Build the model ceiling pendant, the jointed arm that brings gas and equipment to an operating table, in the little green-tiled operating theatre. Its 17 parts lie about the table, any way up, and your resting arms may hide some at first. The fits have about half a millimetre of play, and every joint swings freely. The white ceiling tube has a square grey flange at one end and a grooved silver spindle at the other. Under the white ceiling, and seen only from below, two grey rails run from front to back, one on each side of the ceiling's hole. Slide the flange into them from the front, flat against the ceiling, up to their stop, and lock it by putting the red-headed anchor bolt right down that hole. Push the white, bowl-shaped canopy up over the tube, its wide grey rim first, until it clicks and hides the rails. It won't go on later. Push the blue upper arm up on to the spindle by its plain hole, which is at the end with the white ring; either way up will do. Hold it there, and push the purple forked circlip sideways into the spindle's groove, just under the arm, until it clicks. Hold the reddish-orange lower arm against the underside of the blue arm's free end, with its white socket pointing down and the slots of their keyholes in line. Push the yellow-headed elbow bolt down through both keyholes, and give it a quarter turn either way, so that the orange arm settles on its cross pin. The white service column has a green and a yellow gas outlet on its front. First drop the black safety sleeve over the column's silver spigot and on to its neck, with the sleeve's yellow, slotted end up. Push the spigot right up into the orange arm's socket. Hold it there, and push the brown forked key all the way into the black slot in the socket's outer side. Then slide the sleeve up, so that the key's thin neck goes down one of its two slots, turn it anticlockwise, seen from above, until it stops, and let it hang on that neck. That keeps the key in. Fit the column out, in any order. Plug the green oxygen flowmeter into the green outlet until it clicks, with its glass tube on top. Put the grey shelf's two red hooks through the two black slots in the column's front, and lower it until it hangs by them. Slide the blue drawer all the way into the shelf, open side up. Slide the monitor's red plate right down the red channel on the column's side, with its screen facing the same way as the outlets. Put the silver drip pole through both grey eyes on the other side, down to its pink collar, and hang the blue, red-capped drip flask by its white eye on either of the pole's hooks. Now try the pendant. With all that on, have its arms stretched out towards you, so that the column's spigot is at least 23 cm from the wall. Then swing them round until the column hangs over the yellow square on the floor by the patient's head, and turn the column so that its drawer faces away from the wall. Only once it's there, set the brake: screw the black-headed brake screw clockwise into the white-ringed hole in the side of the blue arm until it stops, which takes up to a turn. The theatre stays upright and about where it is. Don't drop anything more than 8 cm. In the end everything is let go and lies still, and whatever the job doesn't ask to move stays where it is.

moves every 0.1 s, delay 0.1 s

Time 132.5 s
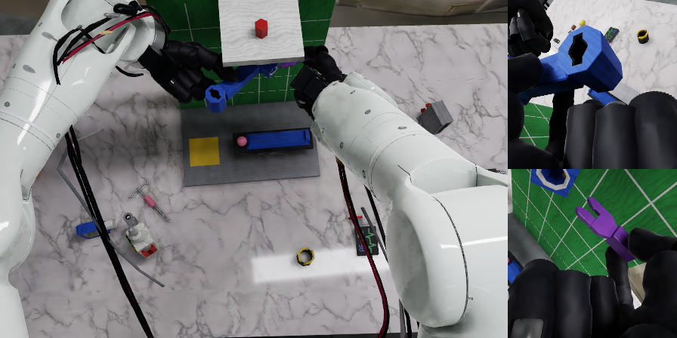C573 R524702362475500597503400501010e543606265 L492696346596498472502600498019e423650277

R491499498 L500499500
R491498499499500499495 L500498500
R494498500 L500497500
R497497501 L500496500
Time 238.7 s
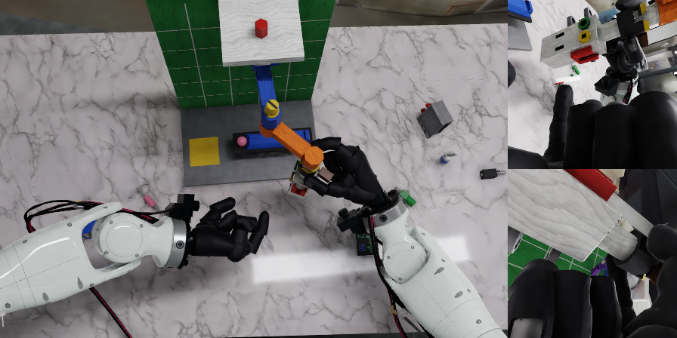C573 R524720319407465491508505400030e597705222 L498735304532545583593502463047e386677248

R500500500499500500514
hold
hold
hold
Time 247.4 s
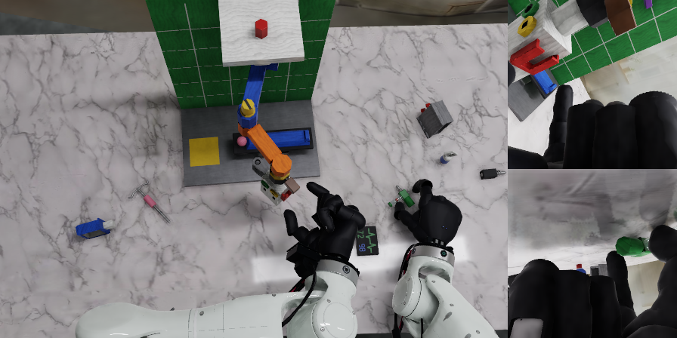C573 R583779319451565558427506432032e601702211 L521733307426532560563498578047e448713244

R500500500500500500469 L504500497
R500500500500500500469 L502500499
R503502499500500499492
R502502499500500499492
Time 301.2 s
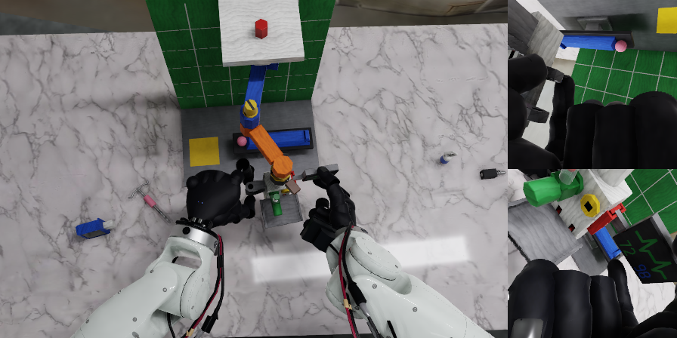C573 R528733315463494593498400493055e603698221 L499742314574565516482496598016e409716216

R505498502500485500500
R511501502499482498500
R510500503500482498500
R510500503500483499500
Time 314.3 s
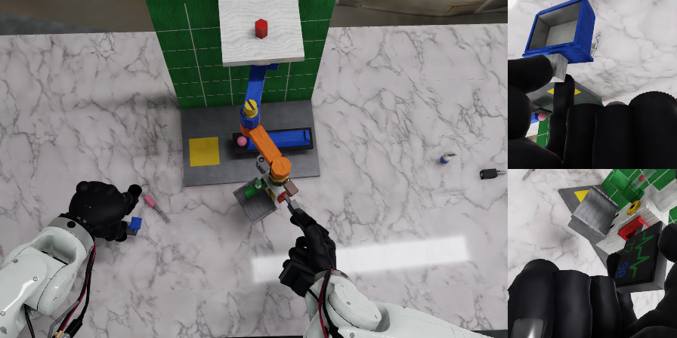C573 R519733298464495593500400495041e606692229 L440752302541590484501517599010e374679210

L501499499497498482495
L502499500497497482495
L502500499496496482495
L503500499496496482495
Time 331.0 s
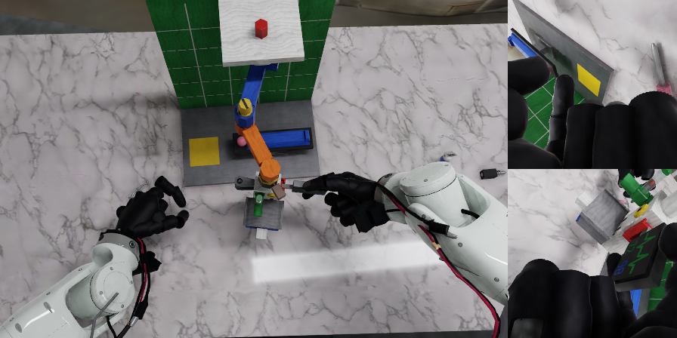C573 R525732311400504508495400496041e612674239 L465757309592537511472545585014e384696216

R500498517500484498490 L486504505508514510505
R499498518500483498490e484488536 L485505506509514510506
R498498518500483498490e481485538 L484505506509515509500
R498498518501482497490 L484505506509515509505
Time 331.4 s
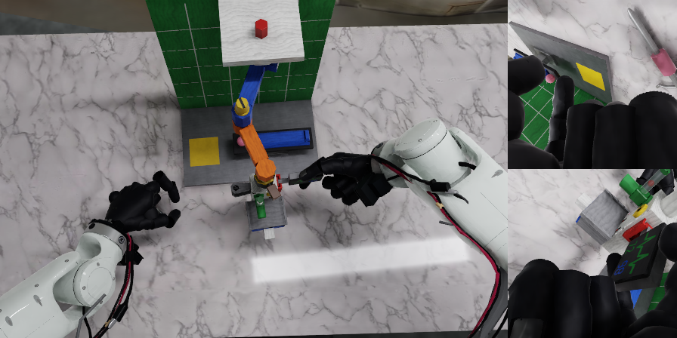C573 R524732316402506483495400495041e605672251 L461759310587549496487531594020e382692220

R497498517501483497490 L484505507509514509500
R495498517500483497490 L485505507509514508500
R495498517500483498490 L484505507509515508500
R494498516500483498490 L484506507509515508500
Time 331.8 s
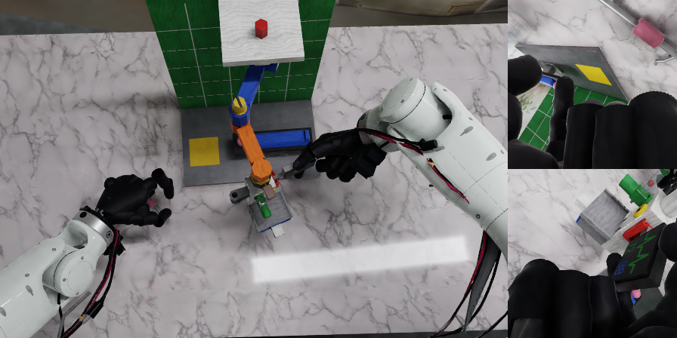C573 R521731321410508458494400494041e593668265 L457760312579560484506518598022e381690223

R494499516500483497490 L484505507509514508500
R495499513500486498490 L486505507509514507500
R497500511500490498490 L486504508510515507500
R501500507500496499490 L486505509509515507500
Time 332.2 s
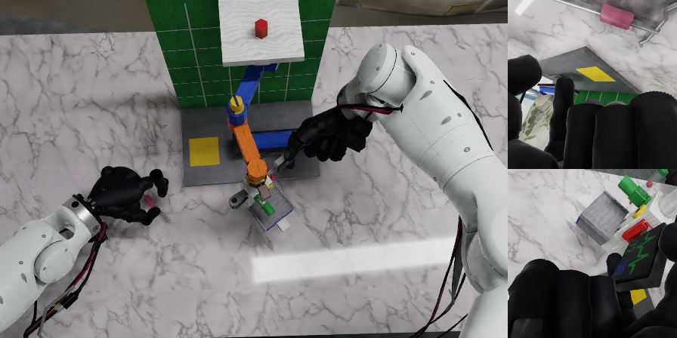C573 R518731325421510439493400493041e580666274 L452763313567570476527507596022e382690227

R501500504 L487505509509515507500
R503501502501501499523 L488504509509514507500
R502501502501500499523 L488504509509514507500
R510500500501500500518 L488504509509515508500
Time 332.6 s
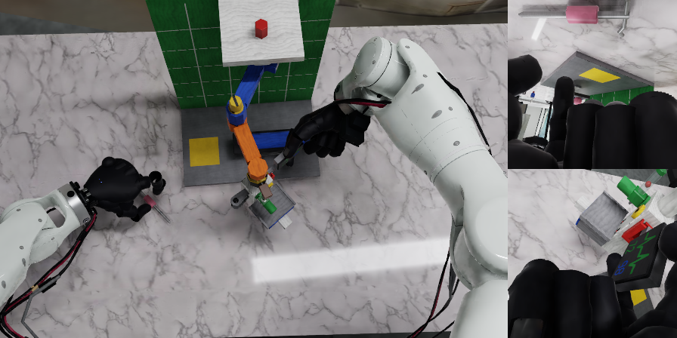C573 R518731326421511439492401493052e578666275 L448765315553580472548499588022e385690233

R518499496 L489504509508515509500e508496520
R523499495 L492503509506511507500
R520499495 L494502507505507505500
R517500495 L496502504504505504500
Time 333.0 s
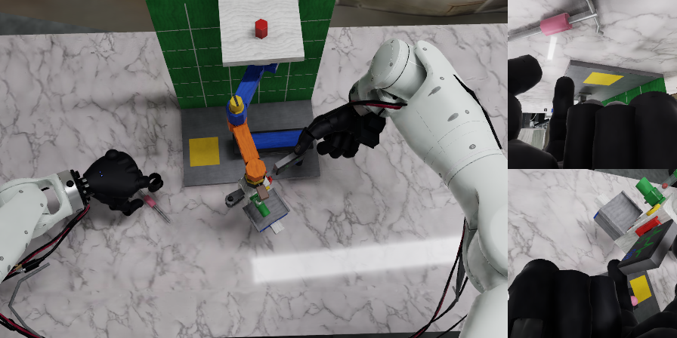C573 R526730325421510439493401492055e582665273 L445767317539587472562497578022e387689239

R514500496 L497501503502504503500
R511500496 L497500503502503502500
R509500497 L497500503502502502500
R508500497 L497501502501502502500
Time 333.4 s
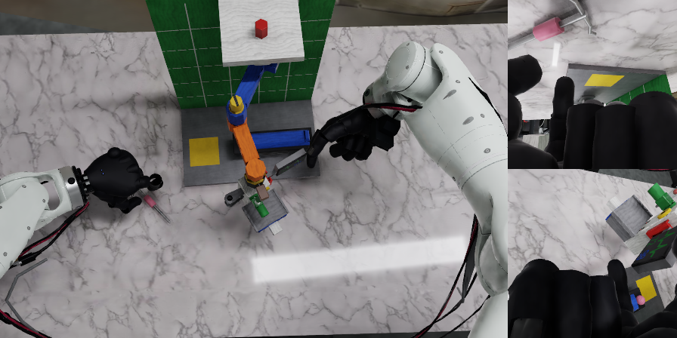C573 R530730324421510439493401492055e584665272 L444767318535590472566498575022e388689241

R505500498 L498500502
R502500499e500494501 L497501503503505503500
Re499494502 L496503504505509506500
L496503506505509507500
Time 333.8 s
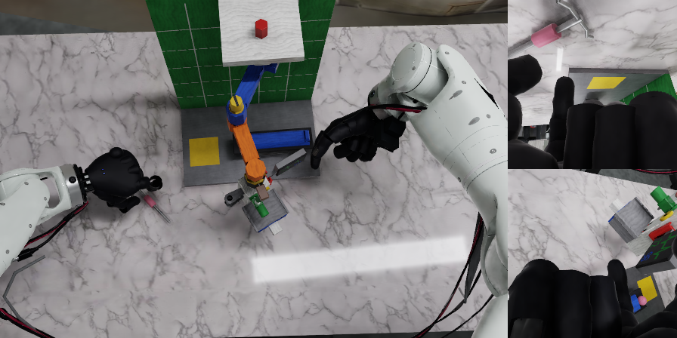C573 R532730324421510439493401492055e585664272 L443768318527592473572499569022e389689242

L497501505503504504500
L498499503
Le499496503
hold
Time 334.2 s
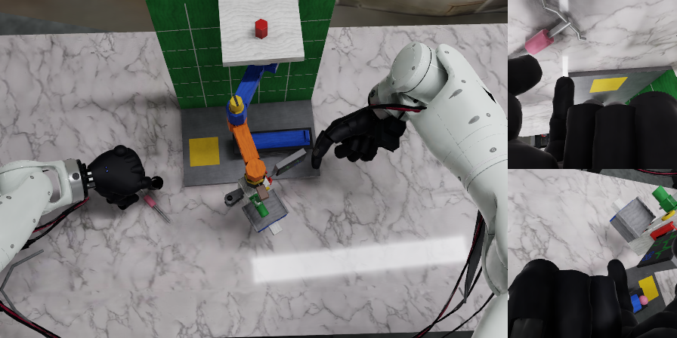C573 R532730324421511439493401492055e585663272 L443769319523594474575500566022e390688244

L498500500
hold
hold
hold
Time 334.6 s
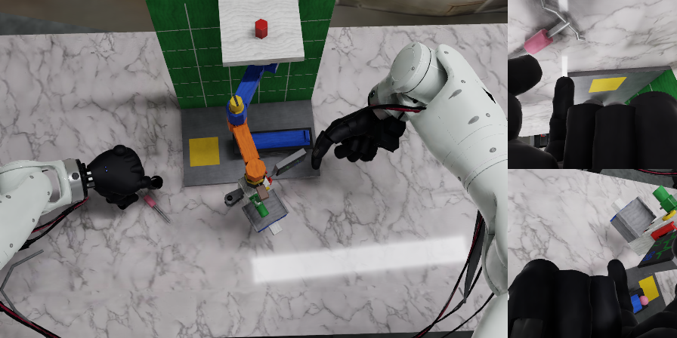C573 R532730324421511439493401492055e585663272 L443769320523594474575500567022e390687245

hold
hold
hold
hold
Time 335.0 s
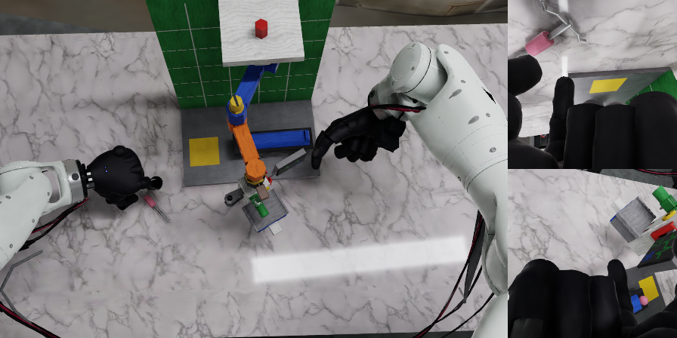C573 R532730324421511439493401492055e585663272 L442769319523594474575500567022e390688245

L502510498500499500500
L504521496501497500500
L505526492500496500500
L504524491500497501500
L503517494
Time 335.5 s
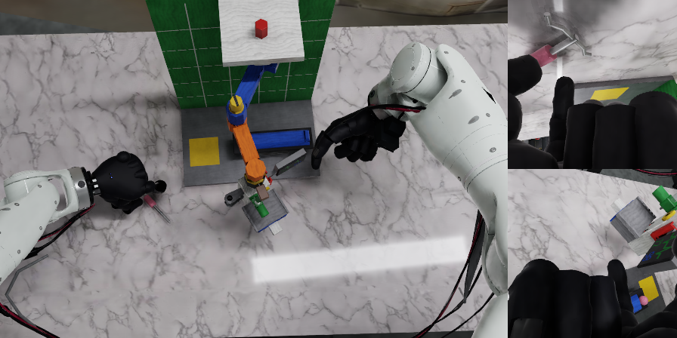C573 R532730324421511439493401492055e585663272 L444776318524594477571498570022e392690244

L502513496499499500500
L501509498499499500493
L500507498500499500493
L500504498500500500480
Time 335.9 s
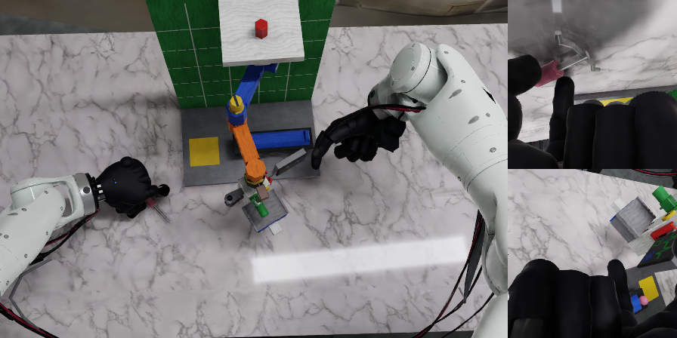C573 R532730324421511439493401492055e585663272 L445779318525594478571498571019e393692244

L500503498500500501483
L500502499499500501493
L500502498499500500493
L499502498499500500493
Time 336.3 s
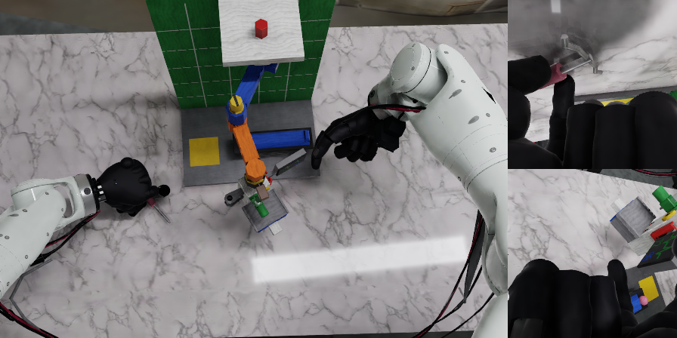C573 R532730324421511439493401492055e585663272 L445779318525594478570499571011e392692243

L501491498
L502479497
L504470498
L505468500
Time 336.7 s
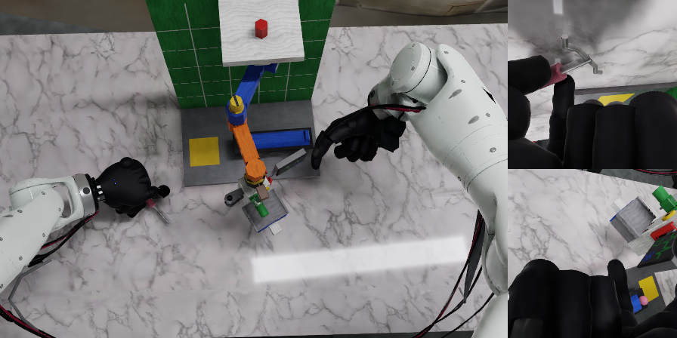C573 R532730324421511439493401492055e585663272 L445774316524594476570500571011e390690242

L503479501
L501491502
L500498501
L501498501
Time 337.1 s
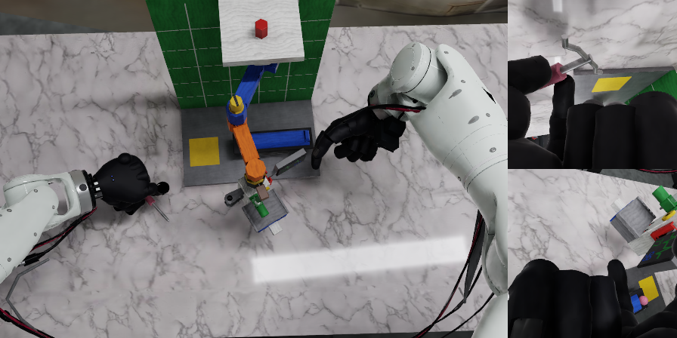C573 R532730324421511439493401492055e585663272 L446769316524594477570499571011e386687240

L501498501
L501498501
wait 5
R504502501503496498500 L508489496506502501494
R508504501507492496500 L517477493511504501494
R510504502508492495500 L521473490512505501494
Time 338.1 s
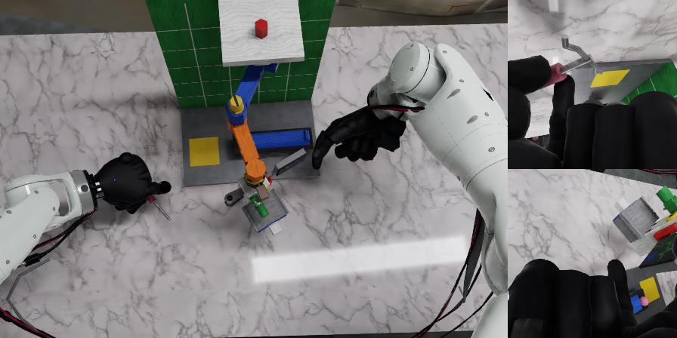C573 R533731324425515435491401487055e585663272 L449764316523596484572495569011e384685238

R511505501509491495500 L521473489513506501494
R513506502510489495500 L521472489514507501494
R510504501507491496500 L516478491511505500494
R512505502508491495495 L515477492512505500494
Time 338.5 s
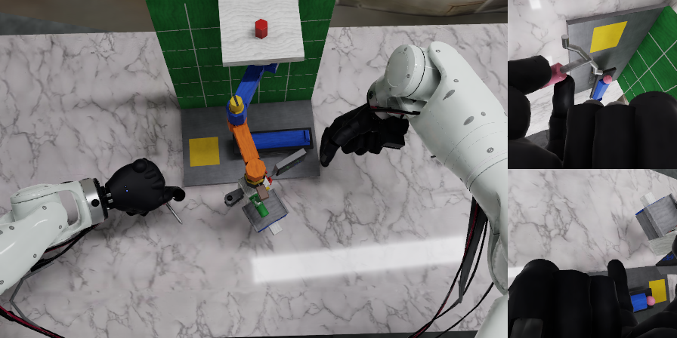C573 R537733325436528428488404473055e587660272 L457754313521598500577484561011e380681234

R515507502511489494495 L515474492515507501494
R517507502512487494500 L517470492517509500494
R516507502512486493500 L516470494517509500494
R517508502512486493500 L514471495517509500494
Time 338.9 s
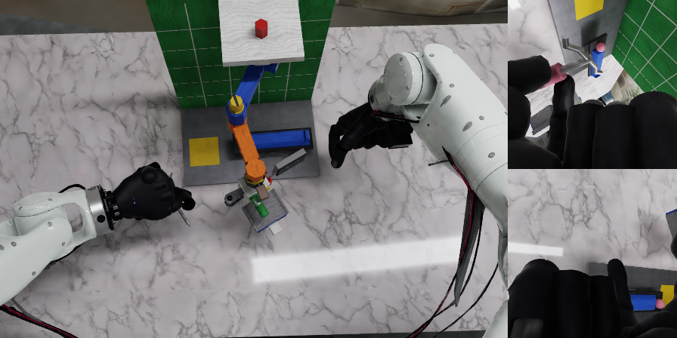C573 R543736326453546425486412455054e589658270 L463743310520596520584473548011e377678231

R516508501512487494500 L513471495517510499494
R517508501512487494494 L511473496517510499494
R517508501512486493494 L510474497517510500494
R517508502512486493500 L510476498516511500494
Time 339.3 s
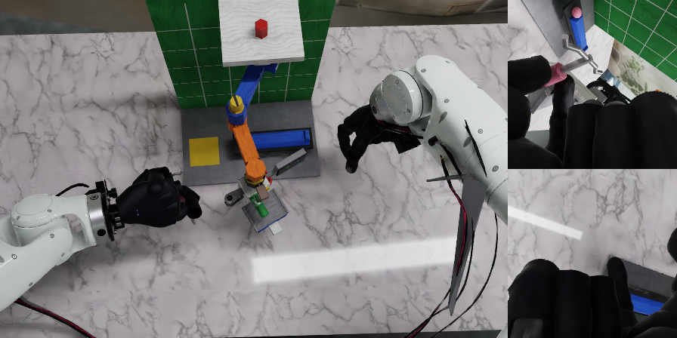C573 R550740328472563427489423437048e593656268 L467732309524589539589464528011e376675230

R517509501512487494500 L509476498516511500494
R517509501511487494500 L508478499516511500494
R517509501511486494500 L508479499516512499494
R517509502512486494494 L508481499516512500494
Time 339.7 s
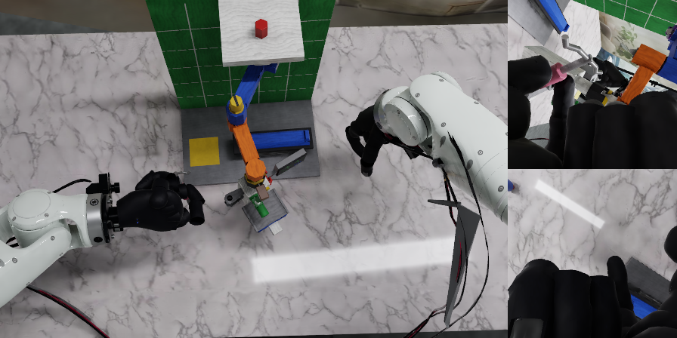C573 R557743329492577436497436423048e598654264 L471723308531578554592461503011e376673230

R518509501512487493494 L508482500515512500494e501495508
R518510500511487493500 L509483500515512500494e502495510
R518510501511487494500 L508486500515512501494
R519510501512487494500 L508488500514513501494
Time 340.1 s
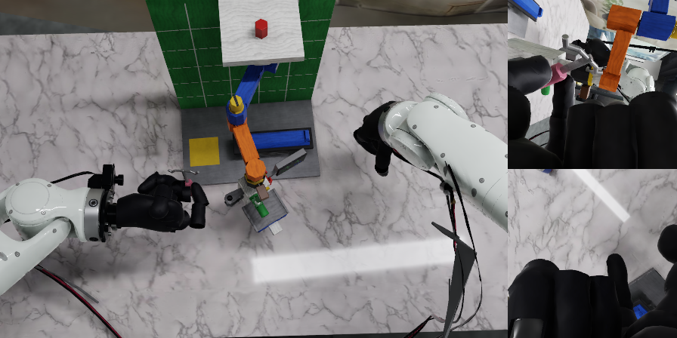C573 R564747331511587451508451413042e602653260 L474717307541566563591464479011e376672233

R519510501512487494500 L508488500514513501494
R518511500511487494495 L509489501514513501494
R519512501511487493495 L510489501514513501494
R520512500512487493500 L511491501514514501494
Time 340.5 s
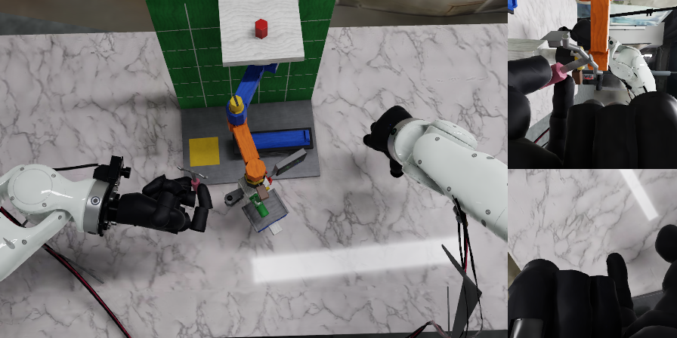C573 R571750333527592472522466409037e607654254 L478712307552554566585472456011e379673238

R521513500511487494500 L511493501514514501494
R521513499511488494500 L513496501514514501494
R522513500512488494500 L514497500514514502494
R522514500511487494500 L515500500513514502494
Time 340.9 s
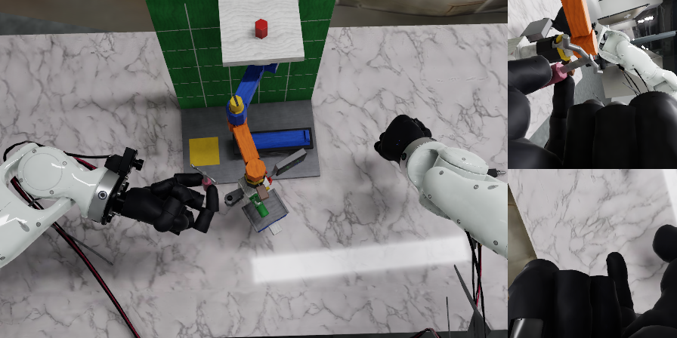C573 R579754334538592495538480410037e610655250 L482711307564543564575485435011e383674245

R523515500511488493500 L516503500513514502494
R525514501512488493500 L518507499513514503494
R525515500511488493500 L519508499513514503494e518494523
R525514500510489494500 L511508499507509501494e511492517
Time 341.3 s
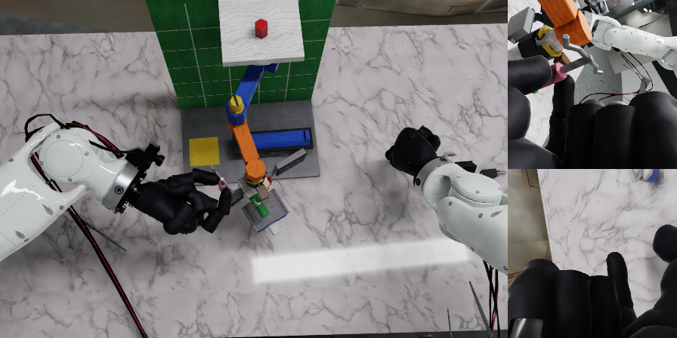C573 R586759336544587519554491416037e612658247 L489712307575533557561501421011e388675251

R522512500509491495500 L503509500502503501494
R520511500507493495500 L499510500
R512507499503496497500 L500506500
R509505500503497498500e501507497 L500504500
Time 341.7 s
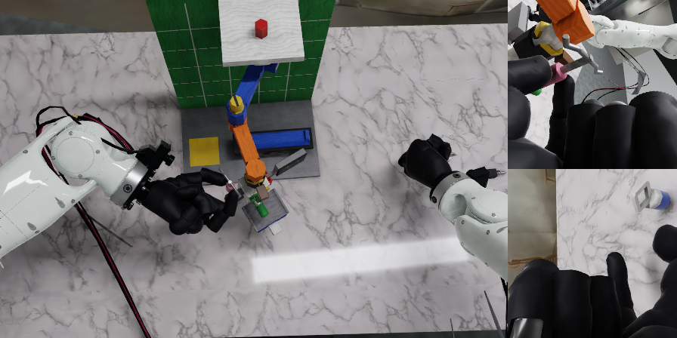C573 R593763336546583532562496422037e612660246 L490714307576533556559503419011e390673254

R508504502504496498500e500508497 L500502499e500493503
R511505501504497498500 L500502499e500491504
R510504501504497497500 L499502499
R508504501504496497500
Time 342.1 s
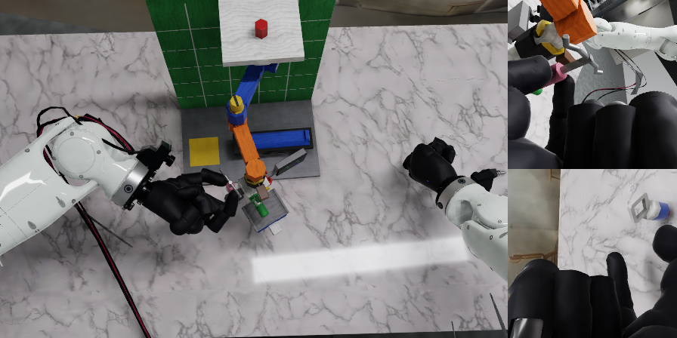C573 R595764337546579540566499425037e612663246 L490715307576533556559503419011e390672255

R508505501504496498500
R508504500503497498500
R506503500
R503501500 Le500494503
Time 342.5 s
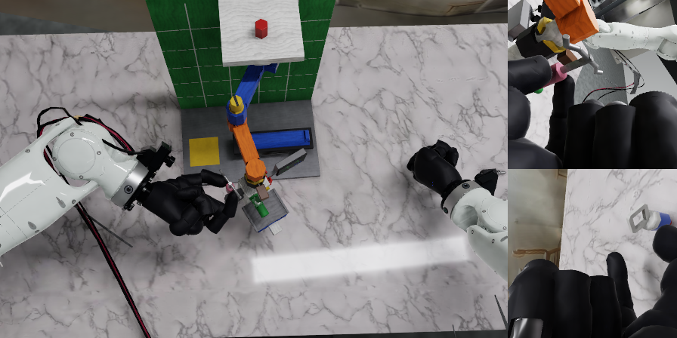C573 R597766337546577545570500428037e611664246 L490715306576533556558503419011e390672255

Le500494503
hold
hold
hold
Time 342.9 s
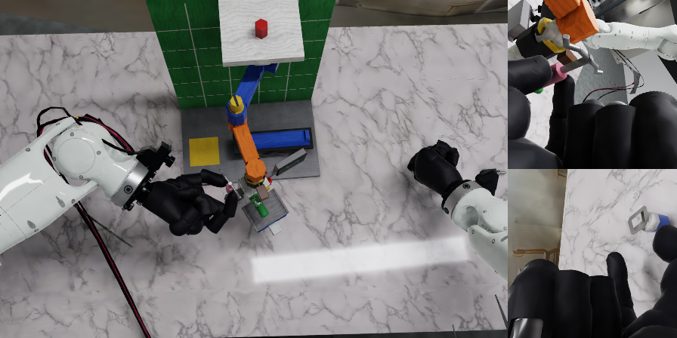C573 R597766337546577545570500428037e611664246 L490715307576533556559503419011e390670256

L500502500
L499503499
L499504499499500500494
L498505499
L499507499
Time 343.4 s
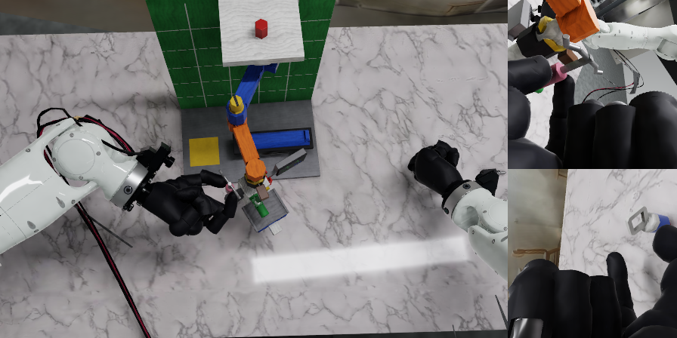C573 R598766337546577545570500428037e611664246 L490716306576533556559502419011e390670256

L499509500e503496504
L500507500e503494505
L499506501
L500506501
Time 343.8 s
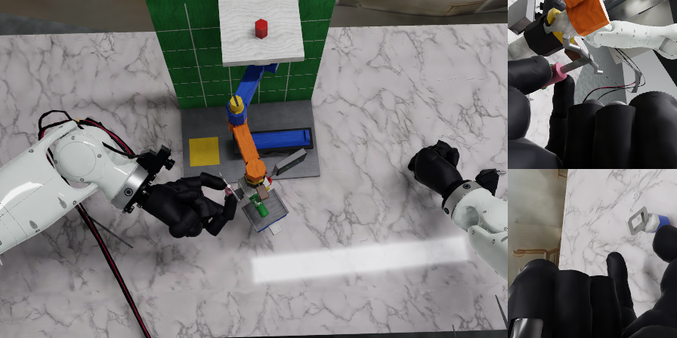C573 R598766337546577545570500428037e611664246 L489718306576533556558502419011e390670256

L500505501
L500503500
hold
hold
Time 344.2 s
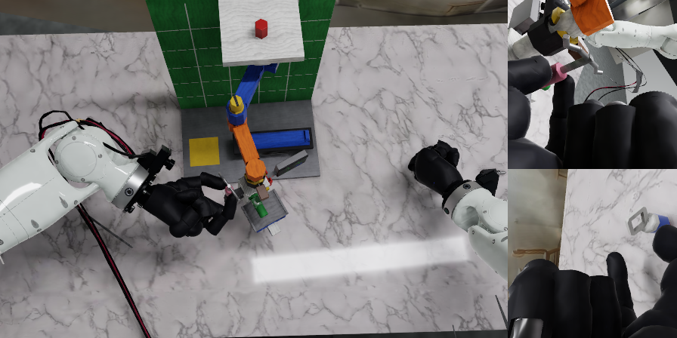C573 R598766337546577545570500428037e611664246 L489719306576533556559502419011e391670257

hold
L500507500
L500512500
L499510500
L499509500
L500509500
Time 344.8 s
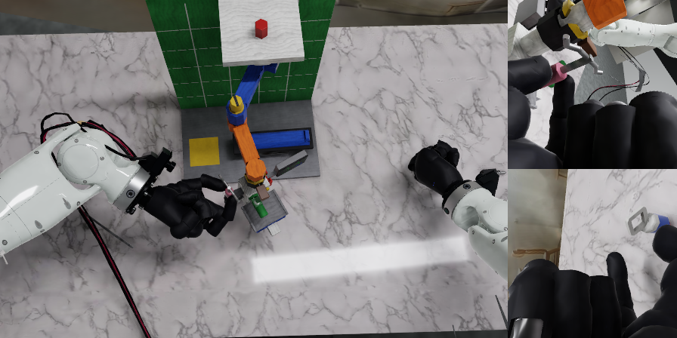C573 R598766337546577545570500428037e611664246 L489722307576533556559502419011e392671257

L500510500
L500507500e503497504
L499506500e503496504
L499505501
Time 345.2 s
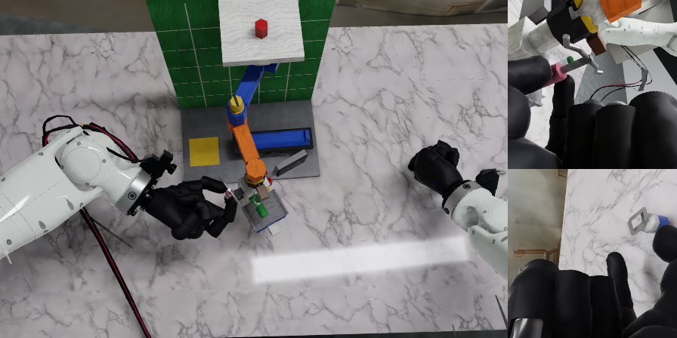C573 R598766337546577545570500428037e611664246 L489726306576533556558502419011e392671258

L500505501
L500505501
L500504500
L500503500
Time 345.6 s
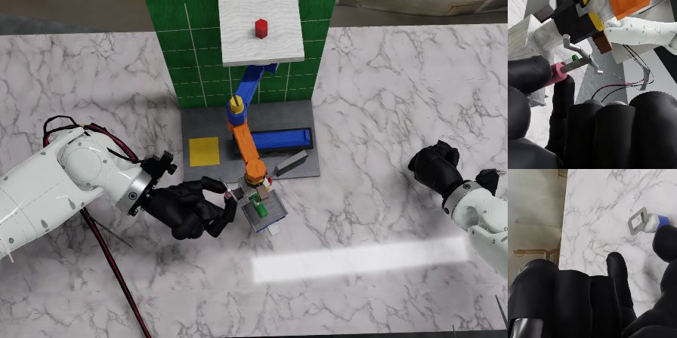C573 R598766337546577545570500428037e611664246 L489727307576533556559502419011e393671258

hold
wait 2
L500503500
L500506500
L500507500
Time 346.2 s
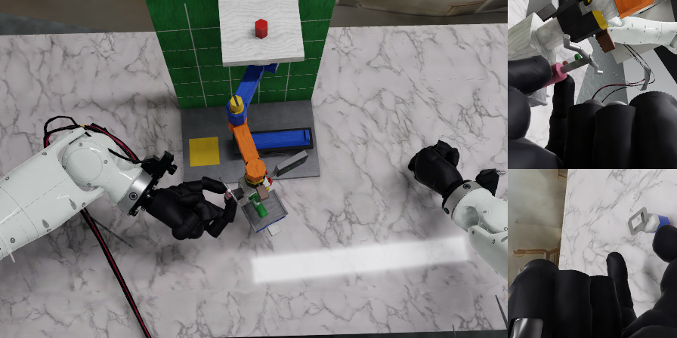C573 R598766337546577545570500428036e611664246 L489728307576533556558502419011e393672258

L500507500
L501504498
L502502496
L503501495
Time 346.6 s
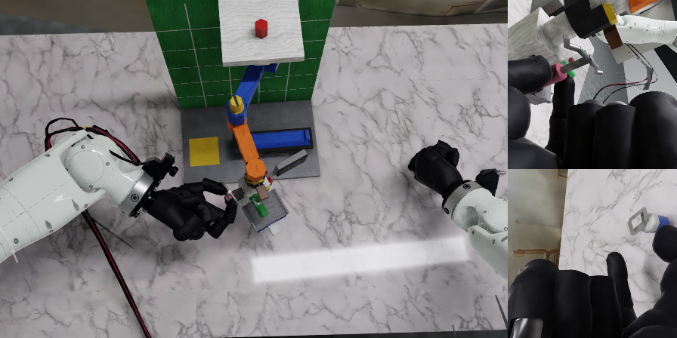C573 R598766337546577545570500428036e611664246 L490730307576533556558502419011e394673258

L502501495
L502501494
L503501494
L502501496
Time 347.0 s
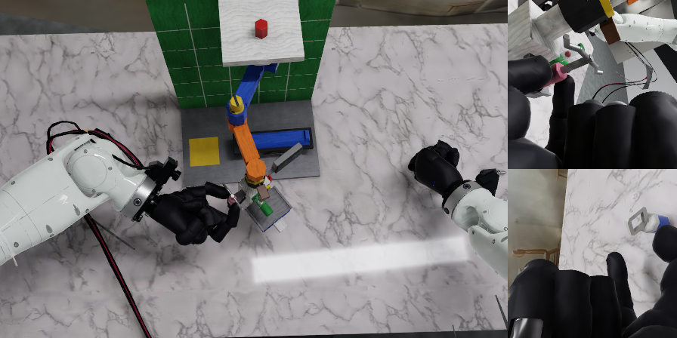C573 R598766337546577545570500428036e611664246 L491730305576533556559502419011e393673258

hold
hold
hold
R507510504500502500500 L499501500500501500522
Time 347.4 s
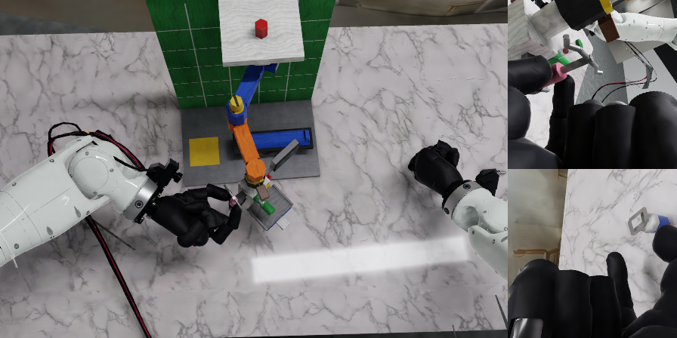C573 R598766337546577545570500428036e610665247 L491730304576533556558502419011e393673258

R513520508501505501500 L500501500500501500522
R513523508501505500500 L495498497499500500513
R512520506500504500500 L491495493
R509514505 L480491487
